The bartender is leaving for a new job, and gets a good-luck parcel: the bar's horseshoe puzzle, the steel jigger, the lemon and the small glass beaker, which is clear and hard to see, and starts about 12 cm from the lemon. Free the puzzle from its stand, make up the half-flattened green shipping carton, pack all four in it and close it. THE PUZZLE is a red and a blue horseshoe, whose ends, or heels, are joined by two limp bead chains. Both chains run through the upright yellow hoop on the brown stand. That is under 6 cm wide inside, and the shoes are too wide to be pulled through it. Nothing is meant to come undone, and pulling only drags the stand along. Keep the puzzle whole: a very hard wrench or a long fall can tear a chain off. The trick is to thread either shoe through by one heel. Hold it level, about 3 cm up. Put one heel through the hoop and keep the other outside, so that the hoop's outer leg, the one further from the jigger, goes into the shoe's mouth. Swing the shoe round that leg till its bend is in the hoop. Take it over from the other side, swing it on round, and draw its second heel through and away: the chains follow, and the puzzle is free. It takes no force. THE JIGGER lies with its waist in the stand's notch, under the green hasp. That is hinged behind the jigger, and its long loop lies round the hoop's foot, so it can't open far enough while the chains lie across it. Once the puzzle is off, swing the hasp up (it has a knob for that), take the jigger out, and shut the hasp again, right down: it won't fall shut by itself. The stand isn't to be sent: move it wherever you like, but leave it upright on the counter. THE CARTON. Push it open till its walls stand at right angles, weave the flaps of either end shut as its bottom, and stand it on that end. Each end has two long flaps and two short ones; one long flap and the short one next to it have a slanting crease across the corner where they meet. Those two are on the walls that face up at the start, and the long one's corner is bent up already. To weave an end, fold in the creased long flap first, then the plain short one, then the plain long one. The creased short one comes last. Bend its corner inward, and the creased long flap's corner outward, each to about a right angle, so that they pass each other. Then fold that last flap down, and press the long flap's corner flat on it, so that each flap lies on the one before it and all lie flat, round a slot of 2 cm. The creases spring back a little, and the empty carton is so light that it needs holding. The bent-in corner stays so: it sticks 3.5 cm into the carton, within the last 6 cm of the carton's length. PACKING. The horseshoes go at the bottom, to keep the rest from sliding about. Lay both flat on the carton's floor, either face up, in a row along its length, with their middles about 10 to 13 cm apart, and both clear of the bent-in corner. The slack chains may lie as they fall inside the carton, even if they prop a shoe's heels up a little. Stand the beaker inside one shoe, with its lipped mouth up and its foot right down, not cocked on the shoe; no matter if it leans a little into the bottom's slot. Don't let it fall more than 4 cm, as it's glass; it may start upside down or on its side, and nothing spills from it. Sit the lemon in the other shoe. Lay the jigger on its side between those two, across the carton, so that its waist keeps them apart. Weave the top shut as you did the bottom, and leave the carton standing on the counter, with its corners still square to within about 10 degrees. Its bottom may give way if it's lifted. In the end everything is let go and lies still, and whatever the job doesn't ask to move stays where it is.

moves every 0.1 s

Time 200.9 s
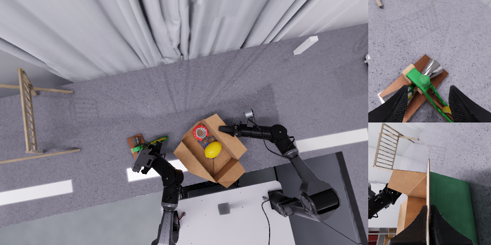C586 R541689258404528510529592524003 L452694235434566536545496589049

R497506492497496502498 L480524505498494505500
R497506492497496501498 L480519504500496503500
R497506492497496501498 L485513503
R497506492497496501498 L490509501
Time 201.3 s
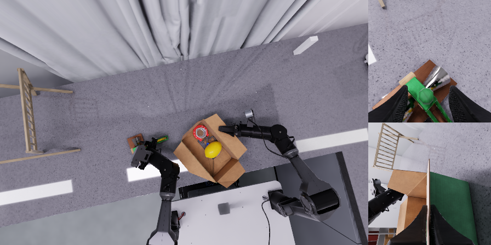C586 R541689258404528510529592524003 L446701238430564532541499591049

R497506492497496501498 L495505499
R497506492497496502498 L498502497
R497506492497496502498 L499501496
R497506492497496501498 L499501496
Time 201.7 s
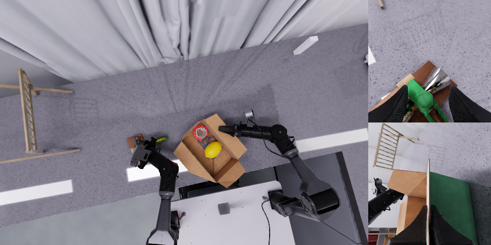C586 R541689258404528510529592524003 L446701238430564533542499591049

R497506492497496501498 L499501496500499500460
R497506492497496501498 L499501496500499500460
R497506492497496501498 L499500496500499500466
R497506492497496502498 L500498499500500499485
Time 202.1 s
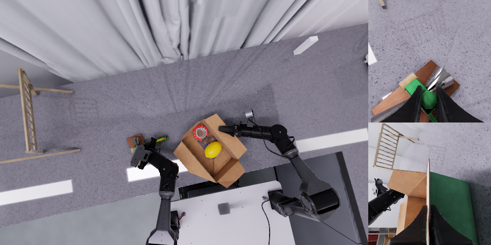C586 R541689258404528510529592524003 L445702238430564532541499591016

R497506492497496502498 L501499499500500499485
R497506492497496501498 L500499499500500500485
R497506492497496501498 L499497499503500492490
R497506492497496501498 L498495498506500485490
R497506492497496501498 L499494499508501479490
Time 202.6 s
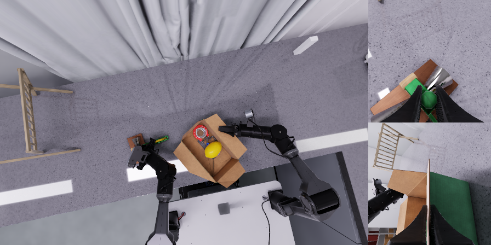C586 R541689258404528510529592524003 L445701237436569535541493591016

R497506492497496501498 L498493499509501477490
R497506492497496502498 L497493499510500477490
R497506492497496502498 L497494499510500477490
R497506492497496501498 L497494499510500476490
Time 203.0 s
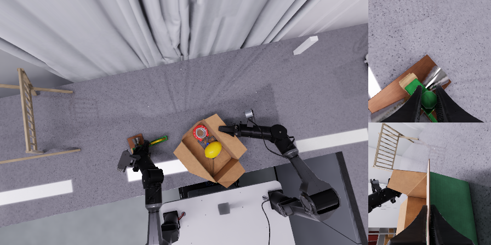C586 R541689258404528510529592524003 L444699237454579542537474589016

R497506492497496501498 L496494500510500476490
R497506492497496501498 L496494500510500476490
R497506492497496501498 L496495500510500476490
R497506492497496502498 L495495500510500475490
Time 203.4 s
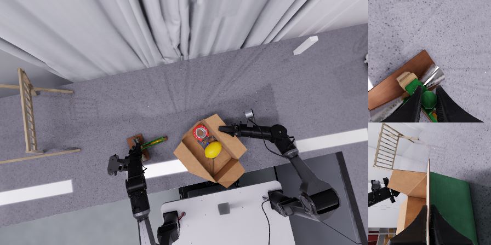C586 R541689258404528510529592524003 L443698236474584549528458586016

R497506492497496501498 L495496500510500475490
R497506492497496501498 L495496500511500475490
R497506492497496501498 L495497500511500475490
R497506492497496501498 L496497501511500474490
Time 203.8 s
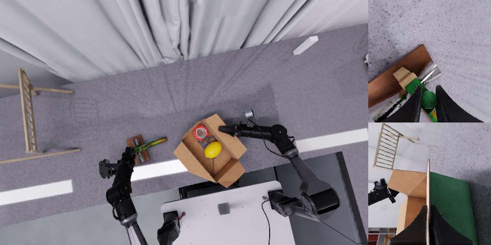C586 R541689258404528510529592524003 L440697234495583556516446582016

R497506492497496501498 L496498503511500474490
R497506492497496501498 L497498505512500473490
R497506492497496502498 L497498506512499473490
R497506492497496502498 L497499506512499472490
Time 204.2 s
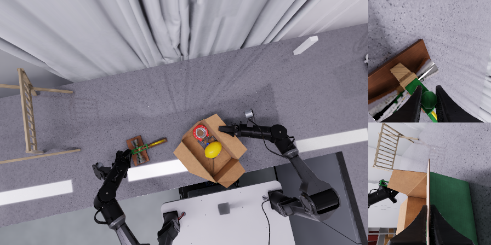C586 R541689258404528510529592524003 L438696233514577563503436577016

R497506492497496501498 L496499506512499472490
R497506492497496501498 L497498507510499479490
R497506492497496501498 L499498508507498486490
R497506492497496501498 L501498509505498490490
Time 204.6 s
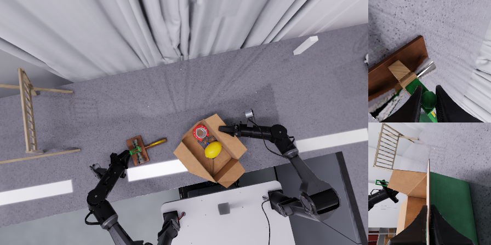C586 R541689258404528510529592524003 L437696232525570567493433574016

R497506492497496501498 L501498509505498492490
R497506492497496501498 L501498509505498492527
R497506492497496501498 L501498509505498492527
R497506492497496501498 L501498509504498493520
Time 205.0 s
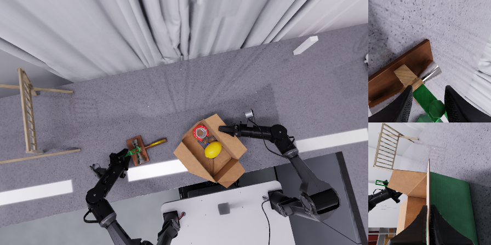C586 R541689258404528510529592524003 L436700231527571566490434575040

R497506492497496501498 L504490510506498495500
R497506492497496501498 L506486509506498497500
R497506492497496501498 L505488507505499498500
R497506492497496502498 L504491505503499499500
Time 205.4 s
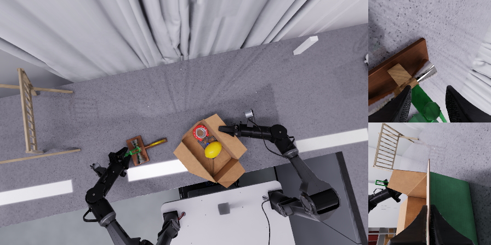C586 R541689258404528510529592524003 L436698233528567568486432572041

R497506492497496501498 L498484493501497503500
R497506492497496501498 L493478482499495506500
R497506492497496501498 L492479479498497510500
R497506492497496501498 L494486479497499513500
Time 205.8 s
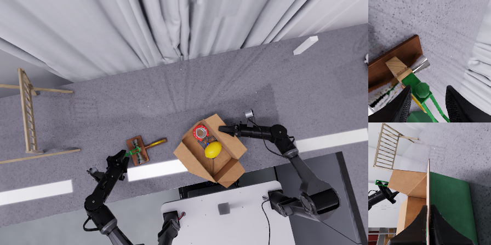C586 R541689258404528510529592524003 L436692230522568570490430571041

R497506492497496502498 L497496483497503516500
R497506492497496501498 L500501487497506518500
R497506492497496501498 L502505491496509521500
R497506492497496501498 L502507494497510523500
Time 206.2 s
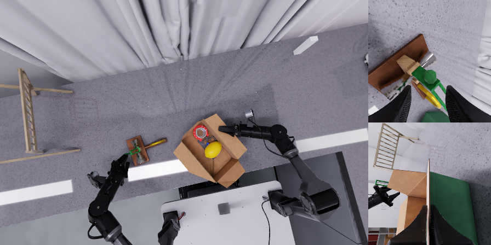C586 R541689258404528510529592524003 L438691226517573566508432573041

R497506492497496501498 L502508495497511524505
R497506492497496501498 L501509496498512524500
R497506492497496501498 L500508497498512525500
R497506492497496501498 L499508498498511525500
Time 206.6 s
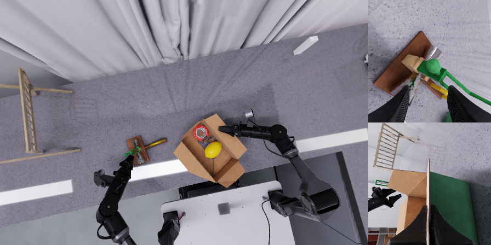C586 R541689258404528510529592524003 L442693224510577563533438571046

R497506492497496501498 L499508498498511526500
R497506492497496501498 L498508498498511526500
R497505492497496501498 L498507498498512526500
R497505493497496501498 L497506499499512527500
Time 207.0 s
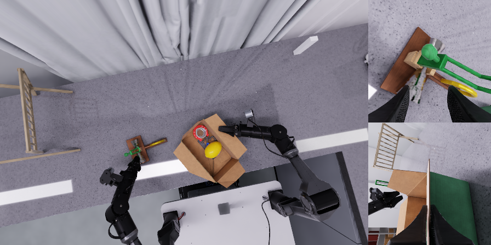C586 R541689258404528510529592524003 L446696223503580561556449565046

R497505492497496501498 L496506499499512527505
R497505492497496501498 L495505500500512528505
R497505493497496501498 L495504501500512528500
R497505493497496501498 L495503502500512528500
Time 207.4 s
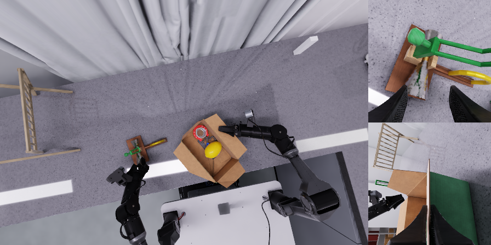C586 R541689258404528510529592524003 L449699221494580560576464555050

R497505492497496501498 L494502502500511527500
R497505492497496501498 L493501503501510526500
R497506493497496501498 L492499505502509523500
R497506492497496501498 L492498506502509522505
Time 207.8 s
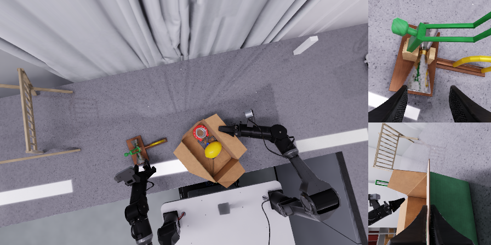C586 R541689258404528510529592524003 L451701220487580559587481545051

R497505492497496501498 L492497506502509522505
R497505493497496501498 L493497507503509522500
R497506493497496501498 L491495508504506517500
R497505492497496501498 L489493509504503512500
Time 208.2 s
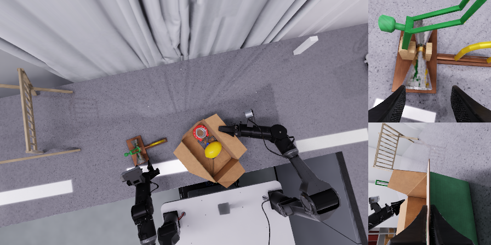C586 R541689258404528510529592524003 L452702218482578559592493538054

R497505492497496501498 L488491510504502510500
R497506493497496501498 L489491510504502509500
R497506493497496501498 L489491511505501508500
R497505493497496501498 L489491511505501508500
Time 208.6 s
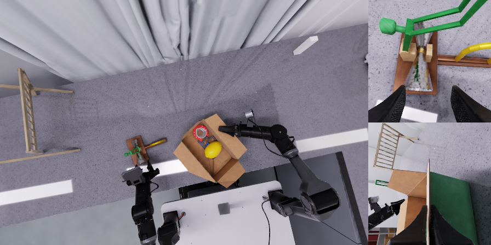C586 R541689258404528510529592524003 L452702219480577560593495537054

R497505492497496501498 L490492509504501507500
R497506492497496501498 L493495507503501505500
R497506492497496501498 L496498505501501503500
R497505493497496501498 L498499503
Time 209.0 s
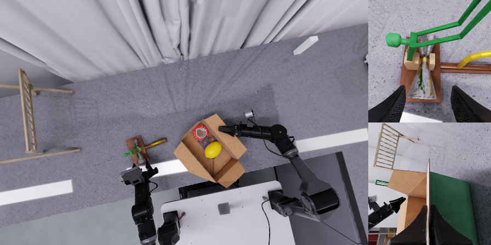C586 R541689258404528510529593524003 L450700221477575563593498536054

R497505493497496501498 L499500502
R497505493497496501498
R497506492497496501498
R497506492497496501498
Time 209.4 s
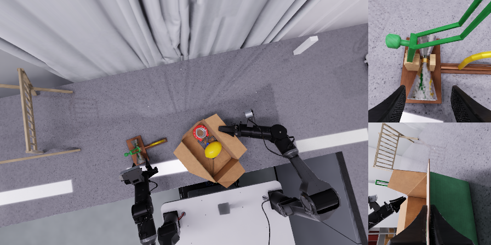C586 R541689258404528510529593524003 L450700221477575562593499536054

R497505493497496501498
R497505492497496501498
R497505493497496501498 L495509504500502500500
R497505493497496501498 L489519507500503500500
R497505493497496501498 L487522510500503500500
R497505492497496501498 L489523510
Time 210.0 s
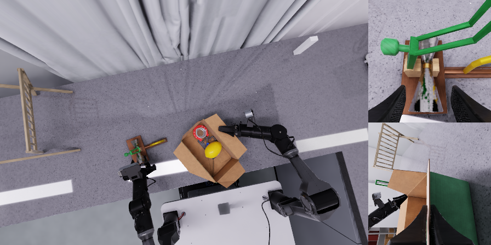C586 R541689258404528510529593524003 L447705224478574564595500532054

R497505492497496501498 L493521510
R497505493497496501498 L494519510
R497505493497496501498 L496515506
R497506492497496501498 L497510503
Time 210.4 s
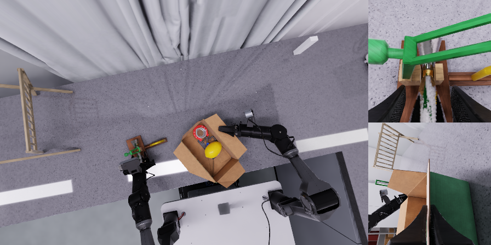C586 R541689258404528510529593524003 L445710228479575563595499532054

R497505492497496501498 L498505500
R497505492497496501498 L499502499
R497505493497496501498
R497505493497496501498
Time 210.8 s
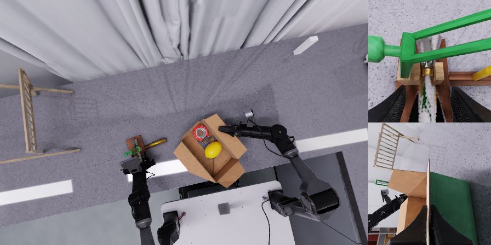C586 R541689258404528510529593524003 L445711228480575563595499532054

R497505493497496501498 L499500499501500500460
R497505492497496501498 L498500499501500500460
R497505492497496501498 L499500498500500500460
R497505493497496501498 L499500498500499500464
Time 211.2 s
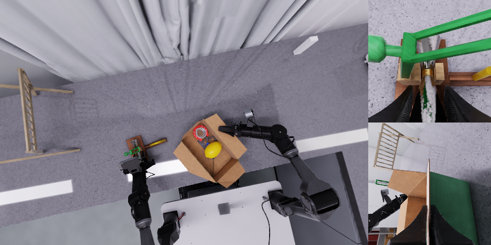C586 R541689258404528510529593524003 L445711229480575564595499532037

R497506493497496501498 L499501498500499500464
R497505493497496501498 L499501499500500500464
R497505493497496501498 L500494499
R497505493497496501498 L500488499
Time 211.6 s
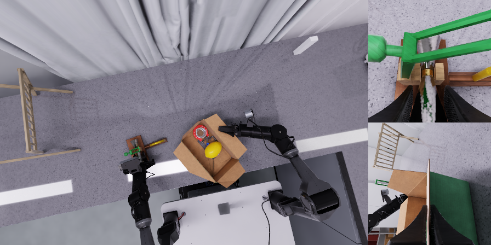C586 R541689258404528510529593524003 L445711229480575564595498532037

R497505492497496501498 L501482499
R497505492497496501498 L501476499
R497505493497496501498 L506474500
R497506493497496501498 L511474500
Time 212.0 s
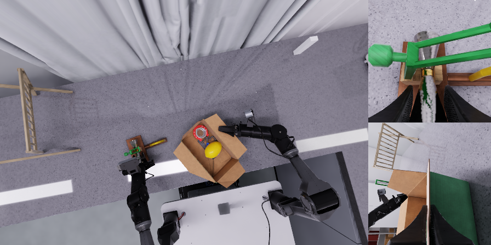C586 R541689258404528510529593524003 L445707228480575563595499533037

R497505492497496501498 L517478497
R497505493497496501498 L522481494
R497505493497496501498 L524485488
R497505493497496501498 L525489482
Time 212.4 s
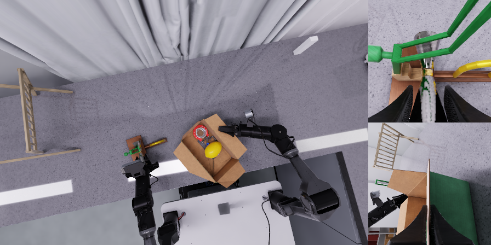C586 R541689258404528510529593524003 L452702226479574564595499533037

R497505492497496501498 L522494473
R497505492497496501498 L518495471
R497506492497496501498 L514496472
R497506493497496501498 L509498482
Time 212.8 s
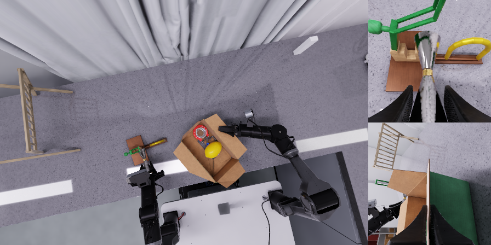C586 R541689258404528510529593524003 L457700218479574564594498533037

R497505493497496501498 L507499485
R497505492497496501498 L507499486
R497505493497496501498 L507499486
R497505493497496501498 L506500487
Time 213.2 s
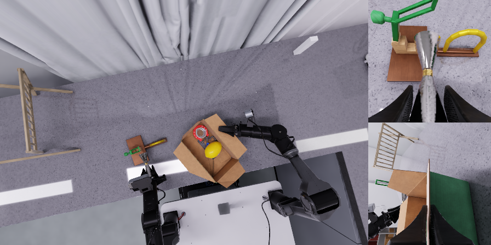C586 R541689258404528510529593524003 L459700214479573565594498533037

R497505492497496501498 L505501489
R497505492497496501498 L504501490
R497505493497496501498 L504501490
R497506493497496501498 L504501490
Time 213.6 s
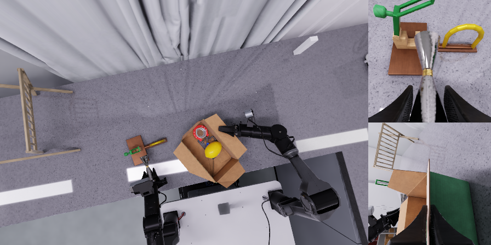C586 R541689258404528510529593524003 L460699211479573565594498533037

R497505493497496501498 L503502492
R498505493497496501498 L502502495
R497505492497496501498 L501502497
R497505493497496501498 L501502498
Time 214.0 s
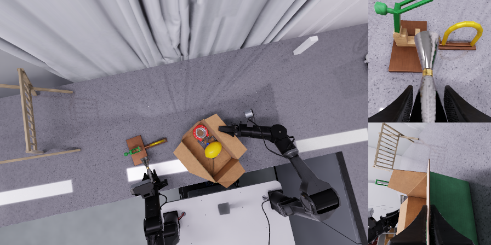C586 R541689258404528510529593524003 L461699209479573565594498533037

R497505493497496501498 L501502498
R497505492497496501498 L501502498
R497505493497497501498 L500502499
R497505493497496501498
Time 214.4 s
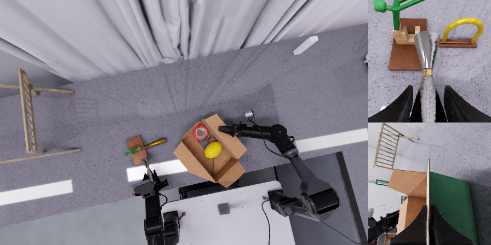C586 R541689258404528510529593524003 L461700209479574564595499533037

R498505493497496501498
R497505492497496501498
R497505492497496501498
R497505493497496501498
R497505493497496501498
R497505493497496501498
R497505492497496501498 L500476500
R497505493497496501498 L500453500
R497505493497496501498 L504442500500503500490
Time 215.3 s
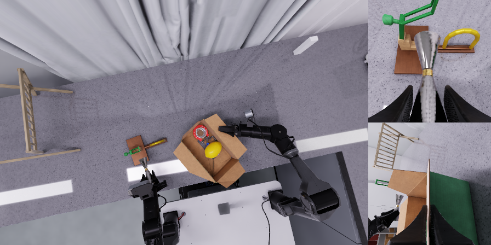C586 R541689258404528510529593524003 L460691209478574563594500533037

R498505493497497501498 L509443500500505500490
R497505492497496501498 L517457501499510500490
R497505493497496501498 L523468503499513501490
R498505493497497501498 L529481507498518502490
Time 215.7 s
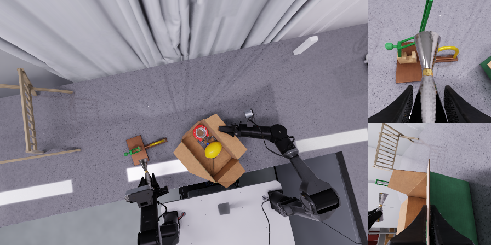C586 R541689258404528510529593524003 L465675211483574566597502523037

R497505493497496501498 L532489510498520503490
R497506493497496501498 L536495512498522503490
R497505492497496501498 L538498512498523503490
R497505493497497501498 L540500513498524504490
